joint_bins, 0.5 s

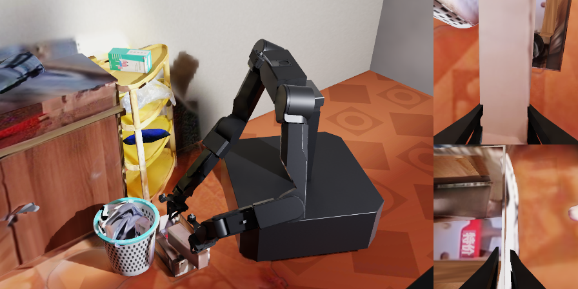R joints -27 -8 39 -26 -19 -6 20, 578 4 69, 49 21 -85, 38 -93 -1, 13. L joints 10 -35 -18 71 5 -51 -32, 489 315 176, 29 -27 -92, -86 -50 -12, 42. Torso joints 311. Base. Camera 610 1584 1538, -13 -82 -56, -99 15 0

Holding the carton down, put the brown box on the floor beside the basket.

132 131 130 120 126 125 133 123 132 113 133 99 124 125 157 80 128 128 128 128
